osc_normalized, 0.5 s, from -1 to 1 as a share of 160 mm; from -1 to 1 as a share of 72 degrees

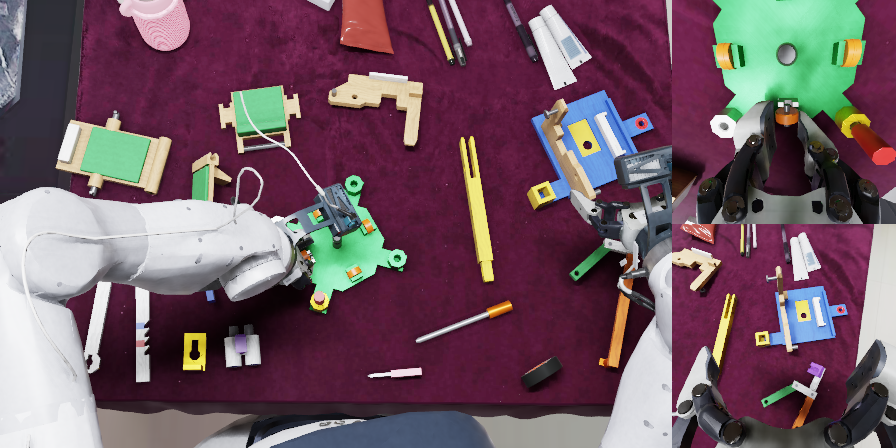R 463 -342 196, 81 21 -55, 25 -97 1, 126. L 382 74 37, 17 -27 -95, -86 -50 -1, 20. Camera 118 21 1326, 24 0 -97, 2 -100 0

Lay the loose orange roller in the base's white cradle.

[0.000, 0.000, 0.000, 0.000, 0.000, 0.000, -1.00, -0.002, 0.001, -0.018, 0.000, 0.000, 0.000, 1.00]
